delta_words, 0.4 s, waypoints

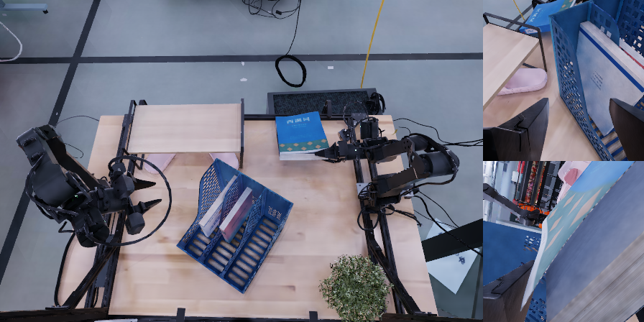R 234 940 457, -99 17 0, 16 94 29, 59. L -248 718 248, 72 59 37, 44 2 -90, 43. Camera 1041, -3 91 42, 100 3 0

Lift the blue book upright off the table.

R left 1 up 13 near 3 tipaway 0 open 20 L right 0 open 1
